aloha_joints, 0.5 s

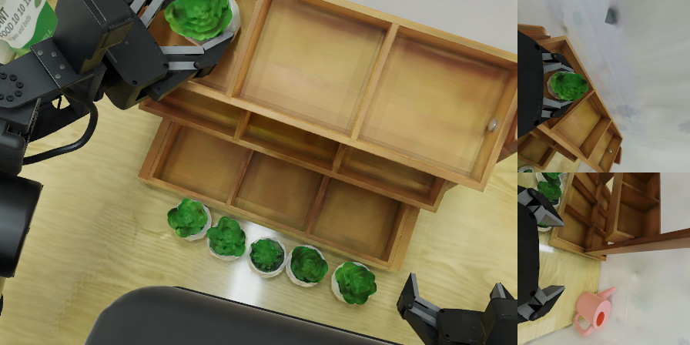R joints 57 -8 -3 -141 -6 29 5, 256 -224 146, 79 14 -59, 15 -99 -3, 107. L joints 5 20 -3 -159 -8 73 -40, 410 142 398, 77 -53 -36, -62 -76 -20, 57. Camera 154 16 906, 22 6 -97, 26 -97 0
[0.080, 0.353, -0.049, -2.771, -0.131, 1.269, -0.702, 0.53, 0.990, -0.148, -0.052, -2.461, -0.113, 0.505, 0.085, 1.00]

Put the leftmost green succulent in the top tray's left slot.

[0.082, 0.353, -0.044, -2.765, -0.126, 1.262, -0.702, 0.70, 0.990, -0.148, -0.052, -2.461, -0.113, 0.505, 0.085, 1.00]
